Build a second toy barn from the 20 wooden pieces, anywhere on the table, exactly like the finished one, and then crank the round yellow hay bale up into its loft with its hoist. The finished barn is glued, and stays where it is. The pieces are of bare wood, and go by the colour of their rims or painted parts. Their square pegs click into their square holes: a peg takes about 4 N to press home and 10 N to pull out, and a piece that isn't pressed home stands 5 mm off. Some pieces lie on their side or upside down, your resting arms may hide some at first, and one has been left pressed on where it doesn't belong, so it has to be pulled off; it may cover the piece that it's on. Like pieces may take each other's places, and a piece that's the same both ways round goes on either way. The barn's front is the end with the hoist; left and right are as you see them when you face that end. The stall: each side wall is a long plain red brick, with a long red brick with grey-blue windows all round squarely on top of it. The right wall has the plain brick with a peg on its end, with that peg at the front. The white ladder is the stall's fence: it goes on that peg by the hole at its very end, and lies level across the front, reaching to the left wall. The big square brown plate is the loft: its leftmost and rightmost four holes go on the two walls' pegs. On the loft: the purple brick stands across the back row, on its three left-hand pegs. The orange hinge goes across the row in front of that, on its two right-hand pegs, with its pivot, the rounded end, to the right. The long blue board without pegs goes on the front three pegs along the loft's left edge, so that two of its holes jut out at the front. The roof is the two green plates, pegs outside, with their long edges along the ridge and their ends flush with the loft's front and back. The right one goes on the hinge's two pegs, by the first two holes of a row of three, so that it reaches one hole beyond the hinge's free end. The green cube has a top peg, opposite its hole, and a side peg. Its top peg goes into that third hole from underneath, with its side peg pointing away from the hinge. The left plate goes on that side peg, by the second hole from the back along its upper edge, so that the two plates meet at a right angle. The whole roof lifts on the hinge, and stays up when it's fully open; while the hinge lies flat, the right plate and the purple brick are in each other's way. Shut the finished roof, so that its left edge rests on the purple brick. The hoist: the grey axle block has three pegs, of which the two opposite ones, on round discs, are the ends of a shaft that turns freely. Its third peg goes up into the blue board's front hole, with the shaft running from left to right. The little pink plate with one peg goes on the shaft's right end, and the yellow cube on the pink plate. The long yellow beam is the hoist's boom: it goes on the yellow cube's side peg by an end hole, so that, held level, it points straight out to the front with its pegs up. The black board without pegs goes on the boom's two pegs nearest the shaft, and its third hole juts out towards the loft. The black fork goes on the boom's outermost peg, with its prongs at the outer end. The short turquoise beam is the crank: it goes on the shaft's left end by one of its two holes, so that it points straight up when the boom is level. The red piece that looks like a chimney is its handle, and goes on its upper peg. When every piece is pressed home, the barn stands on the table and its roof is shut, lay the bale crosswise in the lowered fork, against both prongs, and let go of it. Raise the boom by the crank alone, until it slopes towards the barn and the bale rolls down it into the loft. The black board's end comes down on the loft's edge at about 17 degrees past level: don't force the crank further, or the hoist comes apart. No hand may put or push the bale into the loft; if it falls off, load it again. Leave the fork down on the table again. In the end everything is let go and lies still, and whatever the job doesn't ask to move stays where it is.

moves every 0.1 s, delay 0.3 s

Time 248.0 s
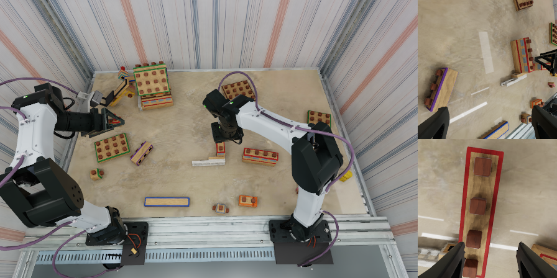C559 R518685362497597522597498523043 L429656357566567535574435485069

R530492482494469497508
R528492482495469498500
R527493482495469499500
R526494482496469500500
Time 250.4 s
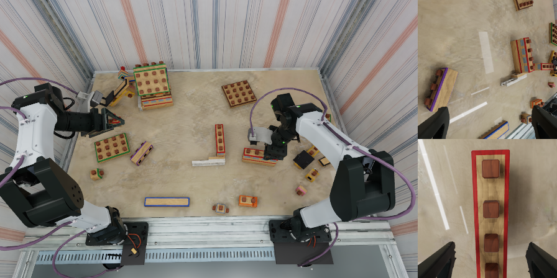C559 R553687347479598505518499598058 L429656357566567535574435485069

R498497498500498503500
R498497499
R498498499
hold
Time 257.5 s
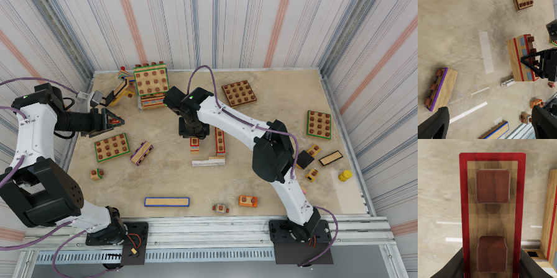C559 R487685363496598521600503502031 L429656357566567535574435485069

R507507510505501495490
R507506510505500495490
R507506510505499495490
R507506510505499495490
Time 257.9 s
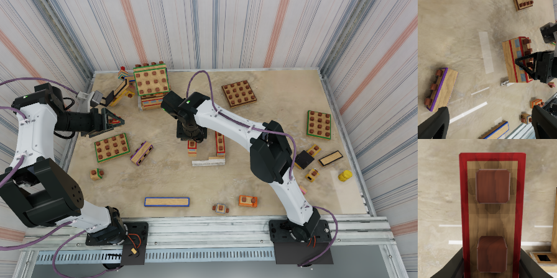C559 R486688362497598521600503500031 L429656357566567535574435485069

R506503510505499496490
R505500511506499496490
R505499511506499496490
R505498511506499496490
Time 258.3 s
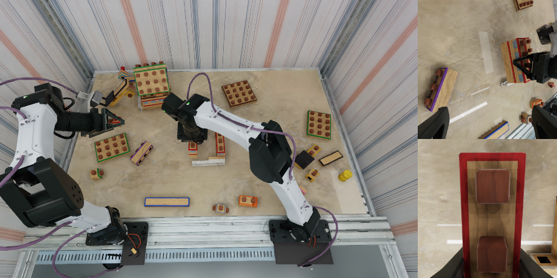C559 R487689362498598521600502500031 L429656357566567535574435485069

R506498510506499496490
R505499509505499496490
R504499507504499497490
R503499505502500498490
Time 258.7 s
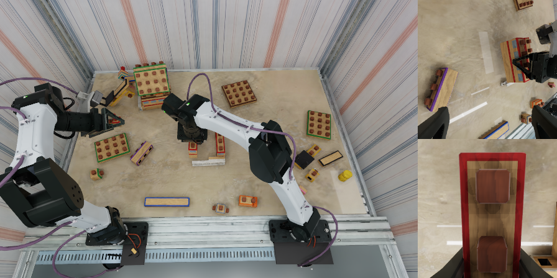C559 R487690363498597522600502500031 L429656357566567535574435485069

R502499503
R501499502
hold
R500498501
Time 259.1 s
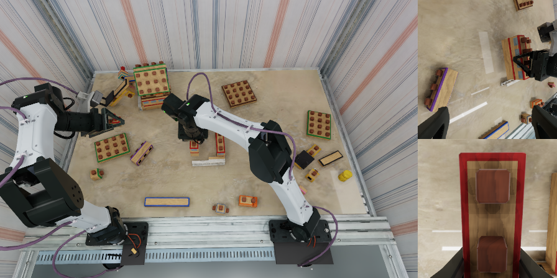C559 R488690364501597525600499501031 L429656357566567535574435485069

R499498500
R499498500
R499498500
R499498500
R499498500
R499498500
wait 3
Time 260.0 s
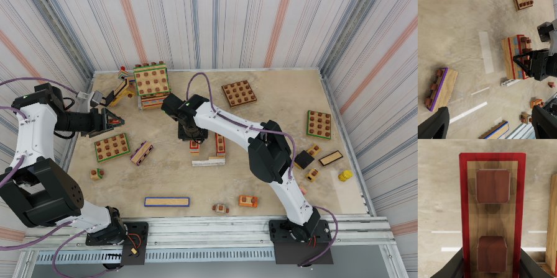C559 R488689364501597526600499501031 L429656357566567535574435485069

hold
R498507500501499501490
R497513500501498501490
R498515500
R501517499500497500490
R502516498
R503515497
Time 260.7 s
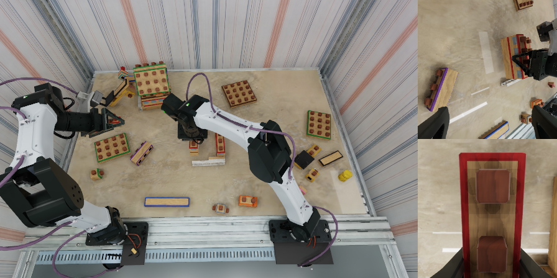C559 R487691365500596526600499501031 L429656357566567535574435485069

R502510497
R500507498501498501490
R500506498
R501505498
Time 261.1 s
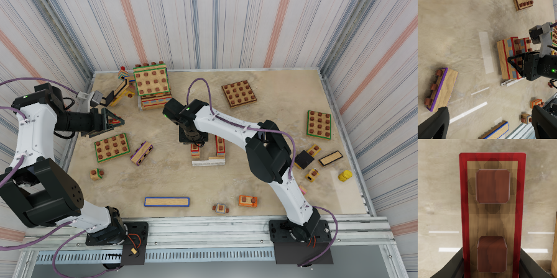C559 R488696364501597526600498502031 L429656357566567535574435485069

R501505498500499500490
R502505498
R502504498
R502504498
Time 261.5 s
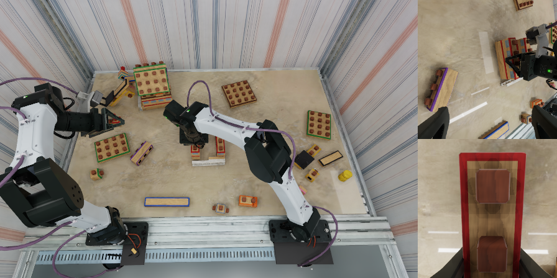C559 R488697364501597526600498503031 L429656357566567535574435485069

R502504498
R503505498
R503504498
R503504497
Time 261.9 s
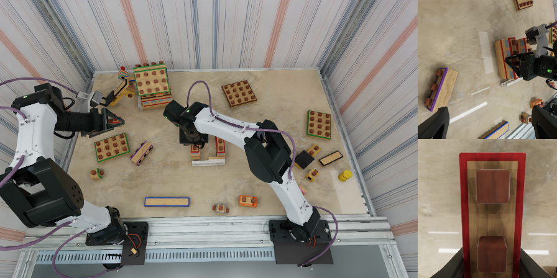C559 R488697364501597526600499503031 L429656357566567535574435485069

R502502497
R500499499
hold
hold
hold
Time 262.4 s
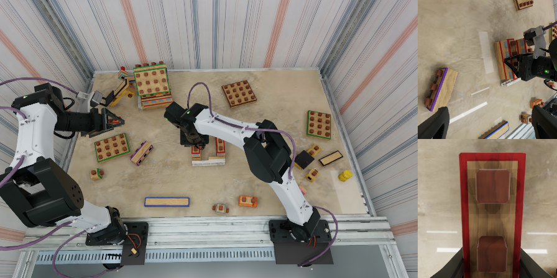C559 R488699364502597525600498503031 L429656357566567535574435485069

hold
hold
hold
hold
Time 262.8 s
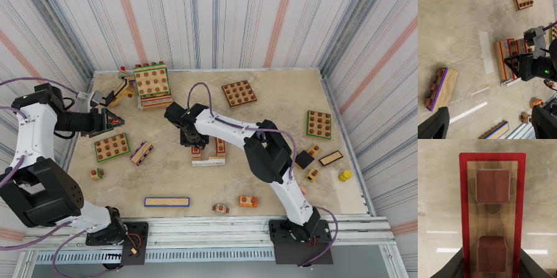C559 R489699364501597526600498503031 L429656357566567535574435485069

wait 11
R500498499
R499499499
R498500500
R498500500
R498500500
R498500500
R498500500
R498500500
R498499500
R498500500
R498500500
R498500500
R498499500
R498500500
R498499500
hold
hold
hold
R501502500
R502502500
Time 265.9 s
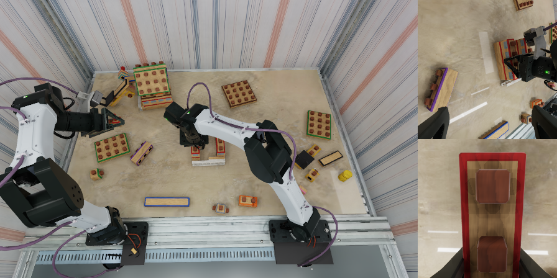C559 R488698363500597526600499504031 L429656357566567535574435485069

R502502500
R501502500
R501502501
R501502501
R501502501
R501502500
R501502500
R501502501
R502503500
R503503500499501498490
R503503500
R503503500
R505505498
R506506497498501497490
R506506497498501497490
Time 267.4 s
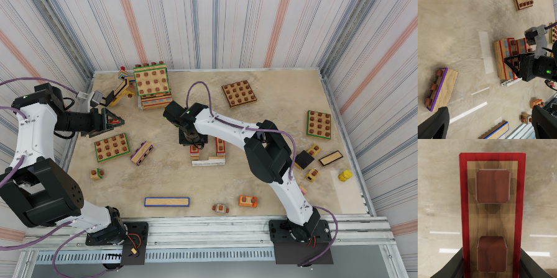C559 R487697364499596527600500504031 L429656357566567535574435485069

R506506498498501497490
R505504498
R503502499
hold
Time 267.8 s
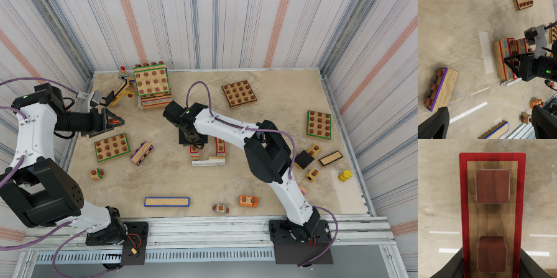C559 R487698364500597526600499504031 L429656357566567535574435485069

hold
hold
R500501501
R499503502501500500490
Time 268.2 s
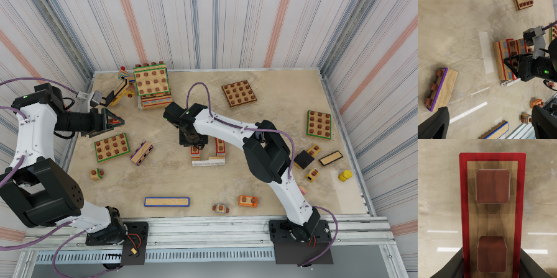C559 R488699363501597525600498503031 L429656357566567535574435485069

R499503502
R499503502
R499503502
R499503502
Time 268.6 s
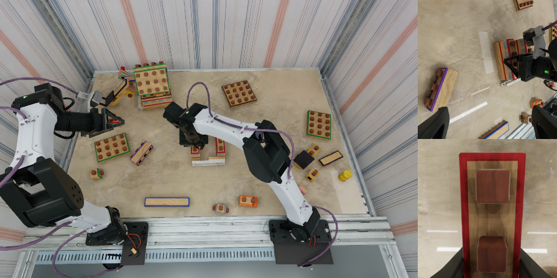C559 R488699363502597525600498503031 L429656357566567535574435485069

R499503502
R499503502
R499503502
R500503502
R501503502
R500503501
R500503501
R500503500
R501502500
R500502499
R500502499
R500501499
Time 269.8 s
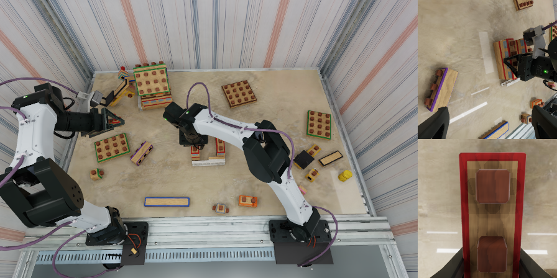C559 R488699364502597526600498503031 L429656357566567535574435485069

R500500500
R500500500500500500514
R500500500500500500513
R500500500500500500512
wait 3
R504486491497499498500
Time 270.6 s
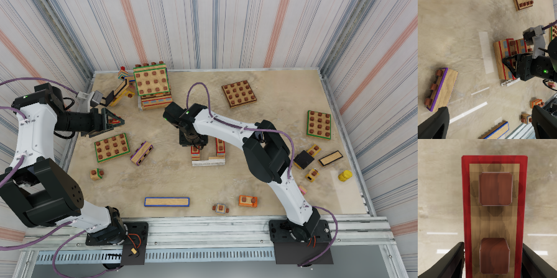C559 R488699364502596526600498503043 L429656357566567535574435485069

R509472483496499496500
R509456496496496498500
R508442511497494501500
R508445526499492503500
R515463532498491502500
R520484531495491499500
R514496517494491498500
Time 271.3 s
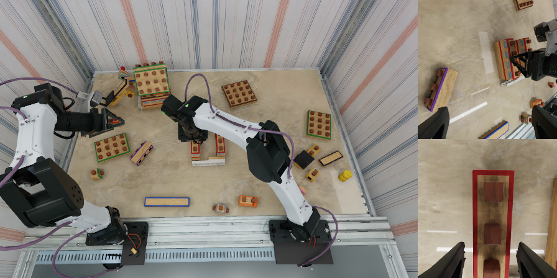C559 R487688367500596528600499505043 L429656357566567535574435485069

R512493516495490500500
R513485518497490502500
R513479526499490504500
R512483521499492504500
